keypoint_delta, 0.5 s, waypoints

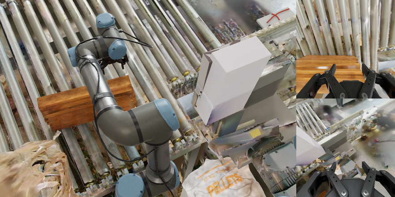R 651 1225 663, 9 87 48, 99 -1 -16, 87. L -163 1394 941, 3 100 -9, 95 0 33, 88. Camera 1640, 0 87 49, 100 0 0

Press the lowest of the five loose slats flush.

L499518503502500489501500493
